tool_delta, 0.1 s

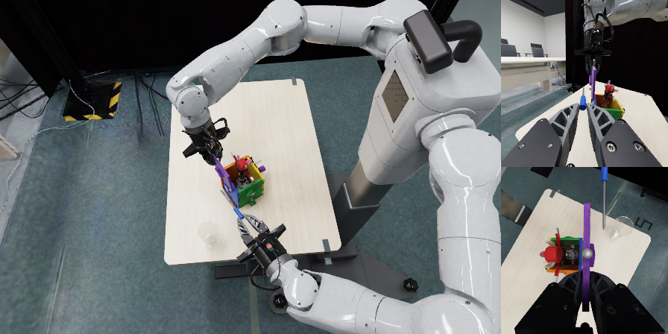R -113 839 514, 21 96 -17, -84 9 -54, 7. L -25 840 322, -55 19 81, 82 -8 57, 10. Camera 1071, 0 86 50, 100 0 0

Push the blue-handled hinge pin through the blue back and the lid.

R500500500500500500493 L477502501497507483490
